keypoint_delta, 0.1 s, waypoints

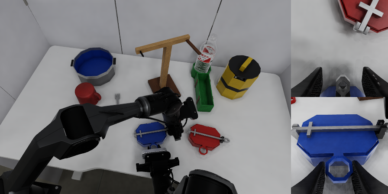R 32 687 201, -12 51 85, 99 0 14, 31. L 111 672 283, 20 98 3, 18 0 -98, 47. Camera 716, 0 85 53, 100 0 0

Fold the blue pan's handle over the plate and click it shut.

R499474511534520492473520483 L479466508505501459490502541
